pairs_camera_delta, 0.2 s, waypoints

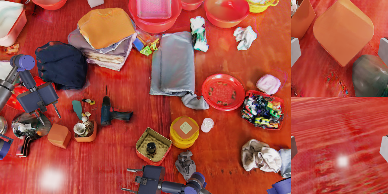R -84 380 1188, -87 1 50, 26 -85 46, 82. L -457 106 1249, 28 83 49, -88 43 -22, 76. Camera 1284, -1 -47 -88

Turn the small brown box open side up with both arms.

R: position x=+0 y=-1 z=-2 rotation rx=+0.2 ry=-0.2 rz=+0.1 grip=+1 | L: position x=-8 y=+0 z=+1 rotation rx=+0.3 ry=+0.9 rz=+1.3 grip=-1
